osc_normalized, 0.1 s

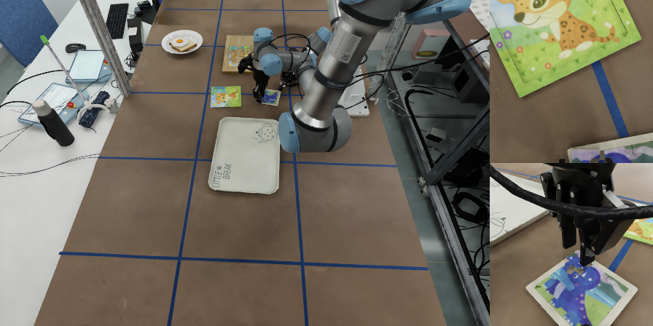R 247 -25 23, 64 42 -65, 55 -83 1, 0. L 343 44 27, 0 0 -100, -38 -93 -1, 41. Camera 375 1115 984, 3 -59 -81, -100 -3 -1

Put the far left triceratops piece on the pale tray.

[0.000, 0.000, 0.000, 0.000, 0.000, 0.000, 0.99, 0.001, 0.000, 0.003, 0.000, 0.000, 0.000, 0.05]
